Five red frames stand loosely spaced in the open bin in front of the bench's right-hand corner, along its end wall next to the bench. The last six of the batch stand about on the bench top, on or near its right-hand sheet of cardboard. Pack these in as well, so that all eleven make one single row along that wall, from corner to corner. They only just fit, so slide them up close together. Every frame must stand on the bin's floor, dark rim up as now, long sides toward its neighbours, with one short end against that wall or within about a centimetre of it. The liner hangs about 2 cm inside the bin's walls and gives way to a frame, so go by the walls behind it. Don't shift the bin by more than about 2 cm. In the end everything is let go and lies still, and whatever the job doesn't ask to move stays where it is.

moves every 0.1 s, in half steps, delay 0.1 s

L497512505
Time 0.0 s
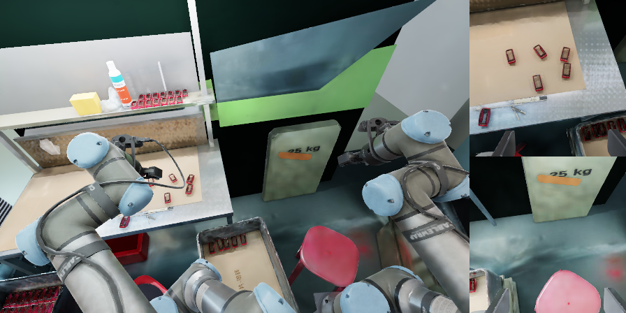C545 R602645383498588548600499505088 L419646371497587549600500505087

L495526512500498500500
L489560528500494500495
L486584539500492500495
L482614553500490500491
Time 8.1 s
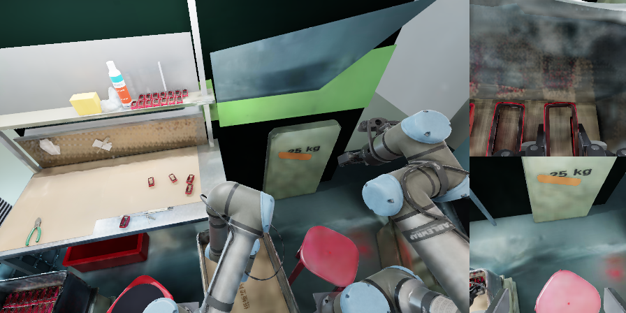C545 R602645383498588548600499505088 L517802388506584553595478524030

L462522490490500536490
L449506490491500534490
L448502492494500523490
L443502489498500509490
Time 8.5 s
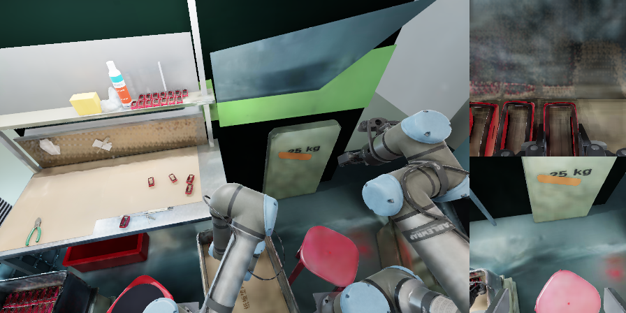C545 R602645383498588548600499505088 L510806386491587549597497525030

L443500489
L442500487
L442502486
L444504487
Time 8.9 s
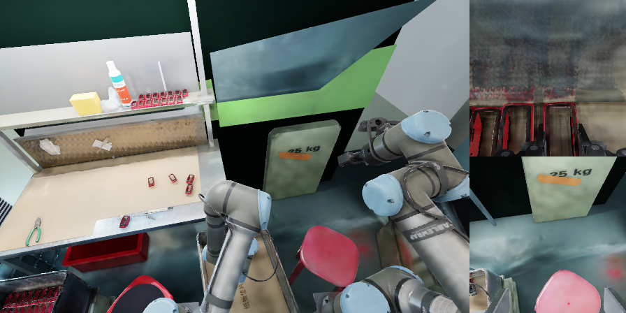C545 R602645383498588548600499505088 L500805385488586549597499525030

L444504487
L459502489
L469502492
L486502496
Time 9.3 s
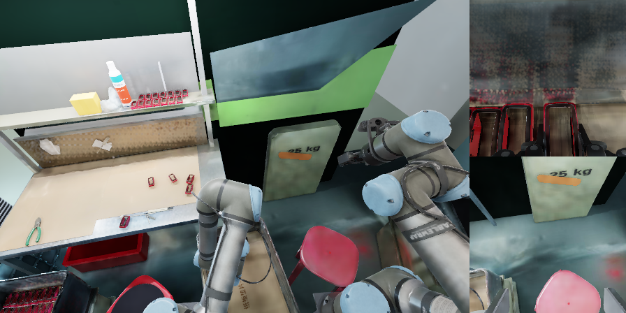C545 R602645383498588548600499505088 L491806383488586549597499525030

L493504496
L499502496
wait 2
L508502500
L518502503
L543502511
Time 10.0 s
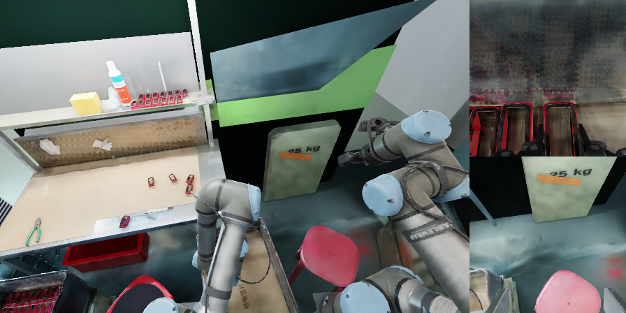C545 R602645383498588548600499505088 L491806383488587549597499525030

L562498520
L575498522
L575498522501500502490
L557500517
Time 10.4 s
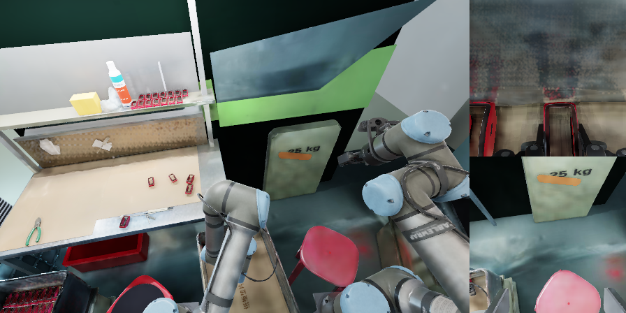C545 R602645383498588548600499505088 L501806385488587548597500525030

L539500512
L516500506500500500514
L507500504500500500505
L501498504500500500505
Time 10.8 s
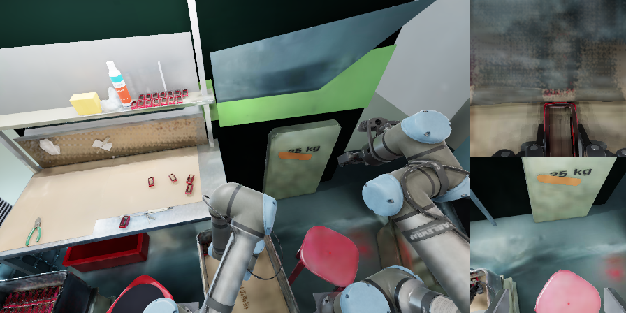C545 R602645383498588548600499505088 L508807387487587548597500524032

hold
hold
hold
hold
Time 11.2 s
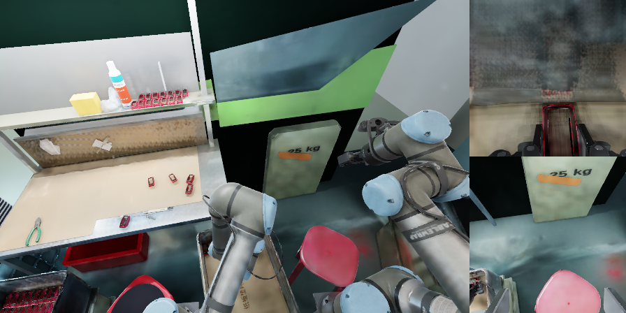C545 R602645383498588548600499505088 L508807387487587548597500524034

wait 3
L501488498
L501476496
L499442490
L496418487
L484388482500502500500
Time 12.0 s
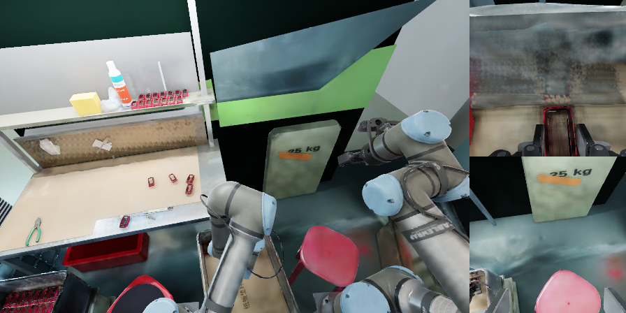C545 R602645383498588548600499505088 L508800386488587548597500524034

L471376477500504500500
L459366474500506500500
L457366475500506500500
L457366475500508500507
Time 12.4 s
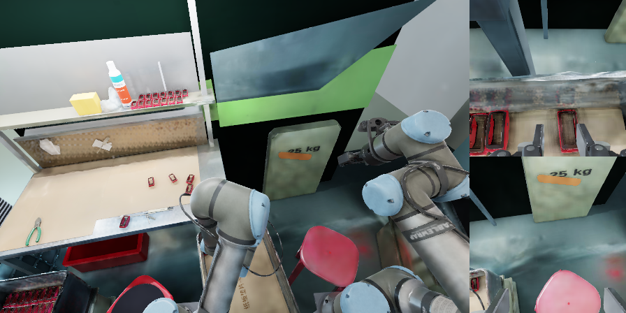C545 R602645383498588548600499505088 L503777383489587549598500522034

L457366475500508500507
L456366477500508500509
L453366480500506500500
L436376495500508500505
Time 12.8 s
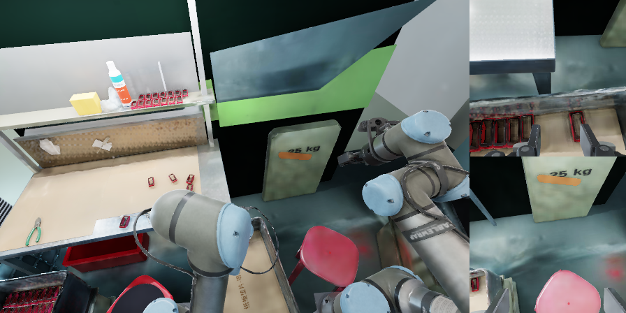C545 R602645383498588548600499505088 L495752379491587549599500517042

L422386512500510500500
L403412538500512500505
L395432555500512500500
L386462574500512500500
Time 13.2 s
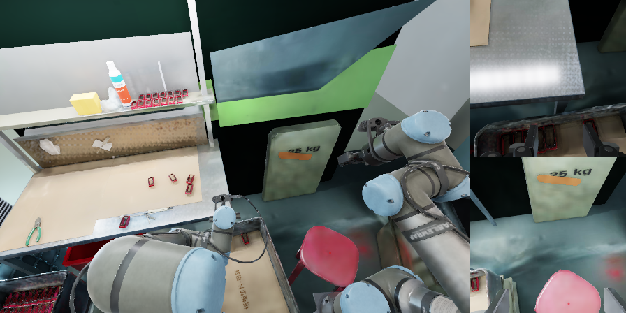C545 R602645383498588548600499505088 L480733382495587550599500511047

L389474584500512500500
L388486588500514500500
L388490588498514501500
L388492588498514501506
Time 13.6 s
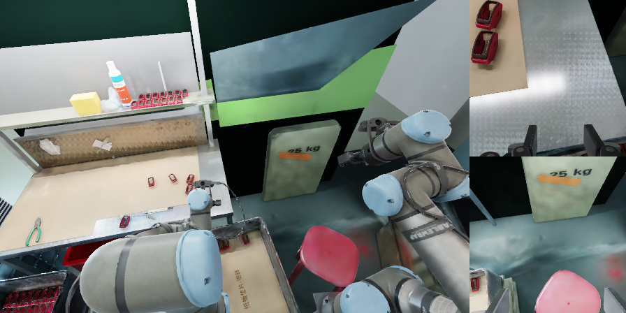C545 R602645383498588548600499505088 L459727397499586550600500502048

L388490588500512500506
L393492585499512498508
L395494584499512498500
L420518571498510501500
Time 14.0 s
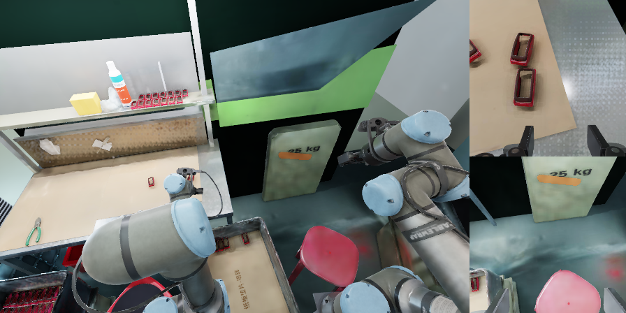C545 R602645383498588548600499505088 L439725414503587550600500494055

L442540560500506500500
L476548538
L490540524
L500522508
